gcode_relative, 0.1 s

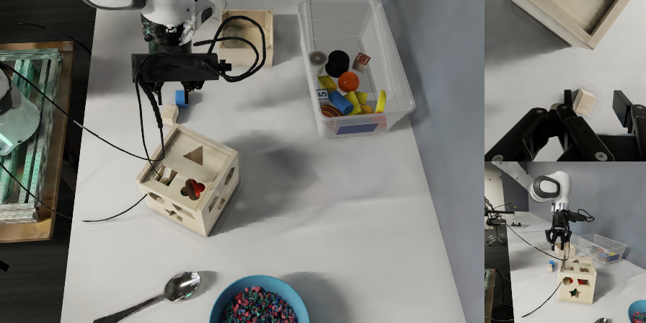R 430 -113 151, -10 -10 -99, -99 -7 11, 47. Camera 530 -640 884, 3 46 -89, 100 -7 0

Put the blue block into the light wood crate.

G91 G1 X0.8 Y11.1 Z-6.9 A0.8 B-0.5 C-0.6 S47.2
